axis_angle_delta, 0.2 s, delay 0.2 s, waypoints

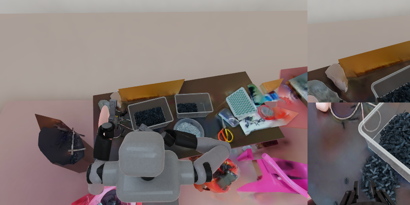R 272 12 121, 28 42 -86, 84 -54 1, 25. L 469 216 192, 81 -11 -57, -14 -99 -2, 70. Camera -102 -24 1284, 50 0 -87, -1 -100 0

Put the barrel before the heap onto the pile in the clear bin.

right position: -5.1 1.6 -6.1; rotation: -0.74 0.57 -0.35 12.7; gripper: 2.4
